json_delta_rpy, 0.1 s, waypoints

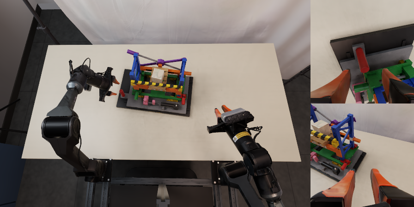R 218 -229 290, 83 23 -50, 29 -96 4, 26. L 382 230 124, 13 -39 -91, 95 -21 22, 45. Camera 2 -3 980, 33 3 -94, 2 -100 -3

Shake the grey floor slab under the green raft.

{"right": {"position": {"x": -0.3, "y": 0.2, "z": -0.9}, "rotation": {"roll": -0.4, "pitch": 0.1, "yaw": 0.2}}, "left": {"position": {"x": -1.6, "y": -5.8, "z": -18.0}, "rotation": {"roll": -3.3, "pitch": 5.7, "yaw": 3.9}, "grip": 0.46}}
